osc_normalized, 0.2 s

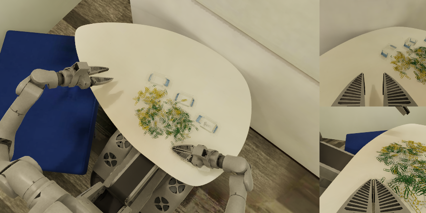R 430 -74 16, -27 79 -55, 95 32 -1, 3. L 490 397 126, 72 -33 -61, -42 -91 0, 47. Camera 231 -139 1383, 22 18 -96, 64 -77 0

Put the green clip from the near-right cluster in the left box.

[0.011, 0.001, 0.008, 0.003, -0.004, -0.003, 0.94, 0.000, 0.000, 0.000, 0.000, 0.000, 0.000, 0.20]
